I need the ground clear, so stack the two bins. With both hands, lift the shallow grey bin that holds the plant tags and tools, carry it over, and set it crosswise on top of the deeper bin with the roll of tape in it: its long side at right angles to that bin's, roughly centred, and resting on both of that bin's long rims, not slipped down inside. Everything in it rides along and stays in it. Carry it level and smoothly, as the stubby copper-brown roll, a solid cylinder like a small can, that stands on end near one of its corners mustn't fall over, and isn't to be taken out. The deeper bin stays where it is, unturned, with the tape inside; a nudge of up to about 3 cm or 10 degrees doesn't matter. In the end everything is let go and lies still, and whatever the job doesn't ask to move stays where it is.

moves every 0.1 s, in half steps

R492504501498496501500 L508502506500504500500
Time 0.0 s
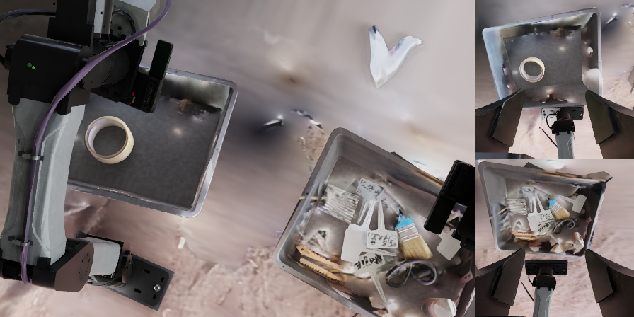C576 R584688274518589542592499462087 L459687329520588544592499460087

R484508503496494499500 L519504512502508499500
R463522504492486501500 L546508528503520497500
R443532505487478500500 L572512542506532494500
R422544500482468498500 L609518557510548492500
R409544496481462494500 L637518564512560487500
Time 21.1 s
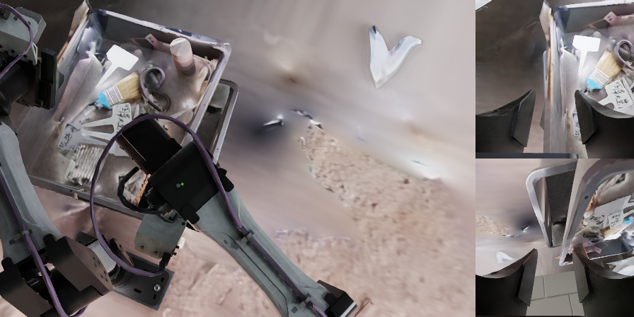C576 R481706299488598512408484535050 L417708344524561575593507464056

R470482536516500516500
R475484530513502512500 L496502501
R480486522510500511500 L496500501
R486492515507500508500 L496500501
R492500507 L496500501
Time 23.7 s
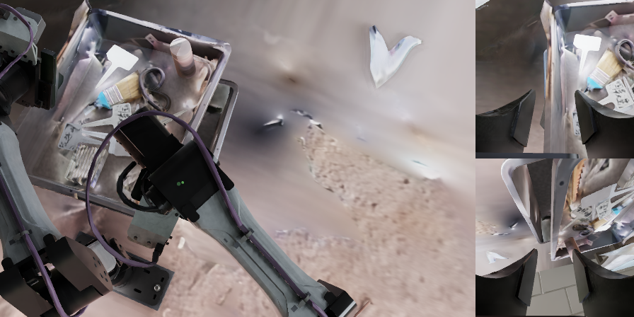C576 R477705303481596519409476534050 L417708344524562575593508464056

done
